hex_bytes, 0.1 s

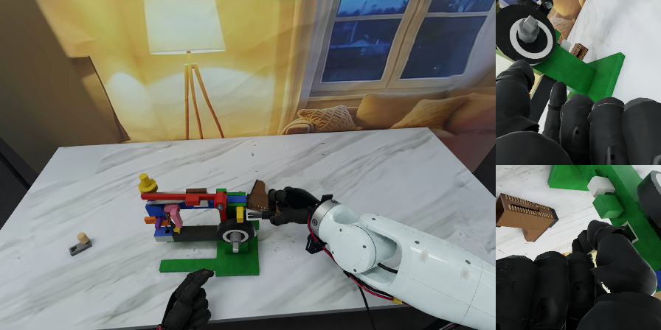R 47 540 384, -86 51 5, -8 -4 -100, 10, tips 22 -135 196, 28 -138 192, -1 -111 118, 8 -116 107, 22 -114 97. L -95 585 253, 51 -45 73, 8 88 47, 29, tips -14 137 198, -4 163 191, -10 125 107, -2 127 93, 8 125 80. Camera 704, -1 70 72, 100 2 0

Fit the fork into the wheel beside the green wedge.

7EA80881E7F07E981CFFF800800800800800800800800800800800800800800800800800800800800800A7F800800800800800800800800800800800800800800800
